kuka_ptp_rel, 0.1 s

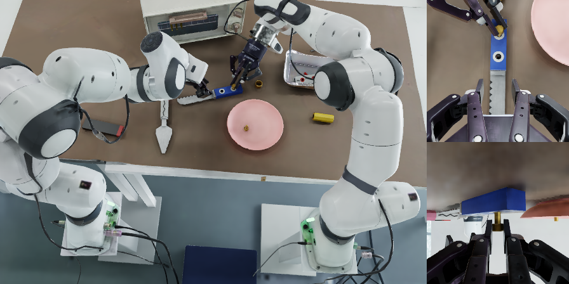R joints 11 44 9 -82 36 82 42, 457 -54 37, -76 44 -48, -51 -86 2, 15. L joints -11 -2 -35 -142 -44 162 68, 419 45 60, 16 -42 -89, -94 -34 -1, 43. Camera -223 -1 1111, 38 1 -92, 7 -100 2

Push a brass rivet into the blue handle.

R: PTP_REL {A1 -0.02, A2 0.02, A3 -0.02, A4 0.10, A5 -0.02, A6 -0.06, A7 0.01}
R: GRIP(0.2)
L: GRIP(43.8)
